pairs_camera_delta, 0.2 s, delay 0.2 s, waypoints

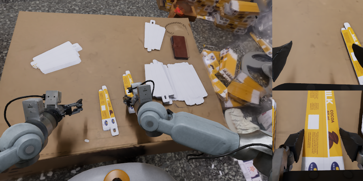R -20 20 829, -24 -22 95, 96 -17 21, 55. L -272 38 724, 6 -31 95, 100 1 -6, 91. Camera 804, 15 -45 -88

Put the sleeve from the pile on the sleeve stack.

R: position x=-72 y=+45 z=-19 rotation rx=-0.5 ry=+1.0 rz=-0.7 grip=-11 | L: position x=+0 y=+0 z=+0 rotation rx=+0.1 ry=+0.0 rz=+0.1 grip=+1
